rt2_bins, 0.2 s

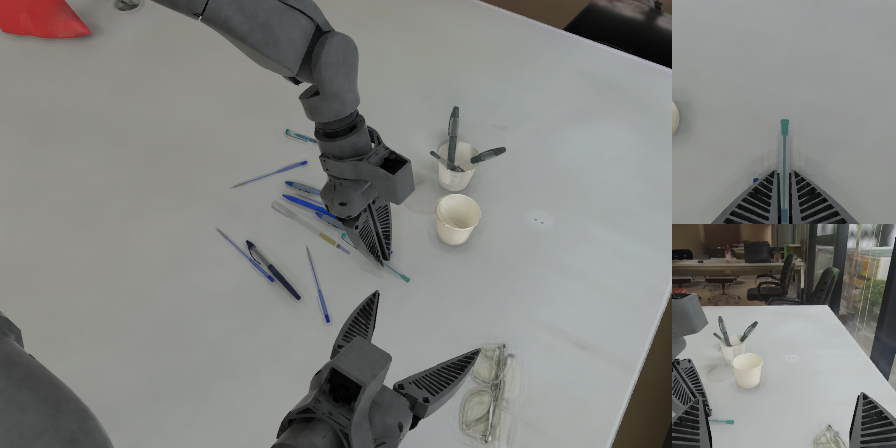R 341 -266 182, 94 -1 -35, 0 -100 3, 119. L 494 -124 19, -4 -35 -94, -100 9 0, 7. Camera 18 -372 825, 49 34 -81, 57 -82 0

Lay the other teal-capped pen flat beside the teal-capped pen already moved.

0 128 128 128 128 128 128 3 128 129 137 128 128 128 248
